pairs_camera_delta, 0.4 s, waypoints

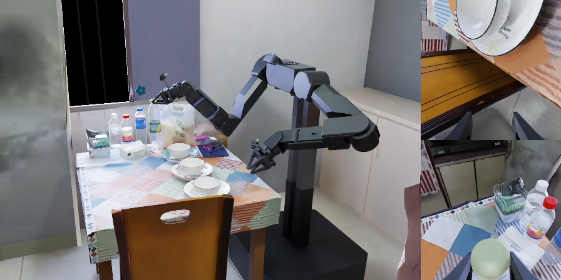R -267 -189 1900, -91 36 20, 7 -35 93, 30. L 166 119 1597, -73 69 -4, 50 57 65, 33. Camera 796, 0 -94 -34

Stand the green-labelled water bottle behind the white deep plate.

R: position x=+33 y=+55 z=-99 rotation rx=-0.3 ry=-25.0 rz=-9.4 grip=-30 | L: position x=+0 y=-2 z=+1 rotation rx=+0.2 ry=+0.1 rz=-0.1 grip=+1
